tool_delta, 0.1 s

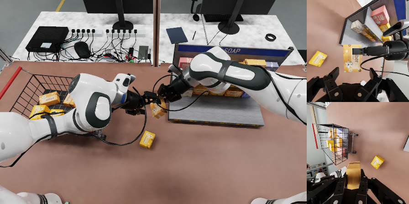R 29 705 453, -69 70 -19, 71 70 5, 34. L 1 668 396, 70 70 18, 68 -72 15, 89. Camera 1011, 0 84 54, 100 0 0

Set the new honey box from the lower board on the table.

R496537482494500488466 L499483487507498503500
